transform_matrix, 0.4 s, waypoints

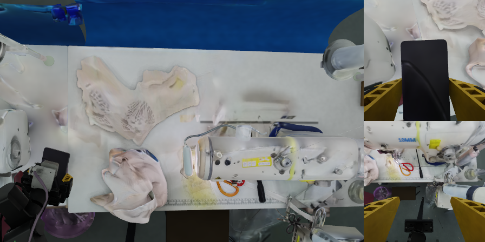R 274 -278 304, 48 0 -88, 0 -100 0, 94. L 475 429 97, 50 -13 -86, -24 -97 0, 76. Camera 677 148 1107, -4 -11 -99, 1 -99 11
right matrix: 0.876 -0.004 0.483 0.274 -0.002 -1.000 -0.003 -0.278 0.483 0.002 -0.876 0.304; gripper: 0.094
left matrix: 0.834 -0.242 0.496 0.475 -0.207 -0.970 -0.125 0.429 0.511 0.002 -0.859 0.097; gripper: 0.076

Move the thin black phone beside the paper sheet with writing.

right matrix: 0.875 -0.004 0.483 0.274 -0.002 -1.000 -0.004 -0.278 0.483 0.002 -0.875 0.304
left matrix: 0.874 -0.179 0.452 0.478 -0.150 -0.984 -0.099 0.449 0.463 0.019 -0.886 0.034; gripper: 0.060
